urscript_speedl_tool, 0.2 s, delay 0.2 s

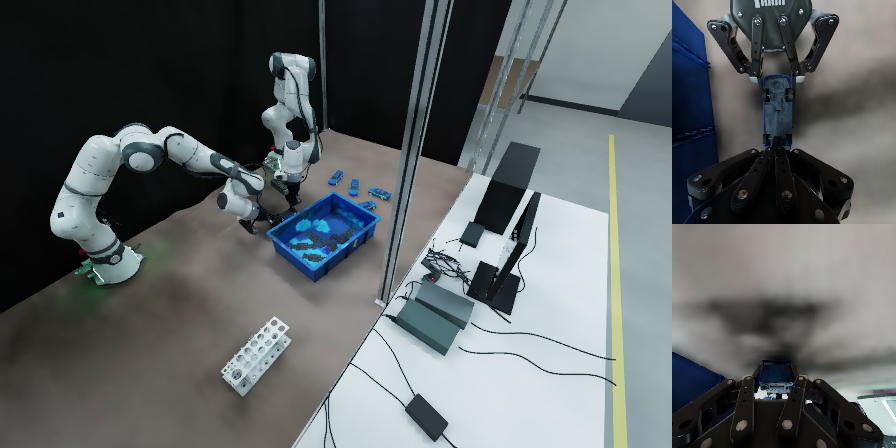R -295 997 1144, 52 71 47, -66 -2 75, 49. L -225 970 1206, -9 99 -9, -65 1 76, 0. Camera 1020, 0 67 75, 100 0 0

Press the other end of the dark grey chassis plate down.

speedl(in_tool([0.000, 0.000, 0.000, 0.00, 0.00, 0.00]), a=5) # right
rq_move(229) # right
speedl(in_tool([0.133, -0.001, -0.018, -0.03, 0.31, -0.01]), a=5) # left
rq_move(255) # left
